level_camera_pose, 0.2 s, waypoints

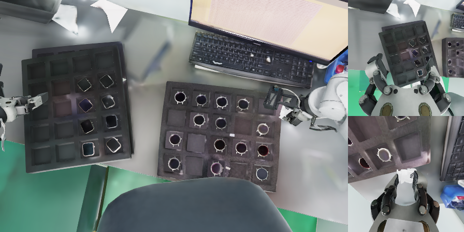R 373 917 234, -16 98 8, 40 -1 92, 38. L -386 715 236, 15 72 67, 99 -9 -12, 106. Camera 994, 0 97 24, 100 0 0
R593729308484598508540499592038 L403679309515572567599491488106

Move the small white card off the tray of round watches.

R599730303485598510554500584036 L398685309514582556599488492096
